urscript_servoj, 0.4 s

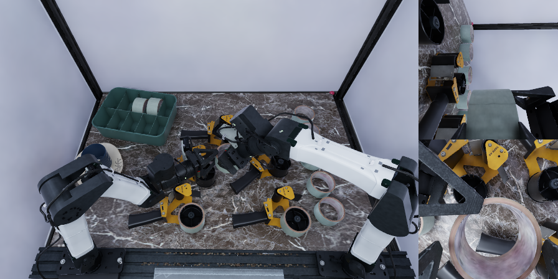R joints 54 103 93 -47 -1 0, 285 -32 193, 32 43 -84, 79 -61 -2, 94. L joints -51 107 39 64 11 -89, 296 17 159, 52 -85 -6, 4 -4 100, 47. Camera -121 12 860, 57 3 -82, 2 -100 -2
servoj([0.9457, 1.8037, 1.6160, -0.8181, -0.0134, -0.0032]) # right
rq_move(3) # right
servoj([-0.8823, 1.8711, 0.6790, 1.1216, 0.1853, -1.5604]) # left
rq_move(127) # left

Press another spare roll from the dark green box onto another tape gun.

servoj([0.9367, 1.8200, 1.6078, -0.8172, -0.0170, -0.0021]) # right
rq_move(72) # right
servoj([-0.8803, 1.8662, 0.6848, 1.1393, 0.2023, -1.5637]) # left
rq_move(170) # left
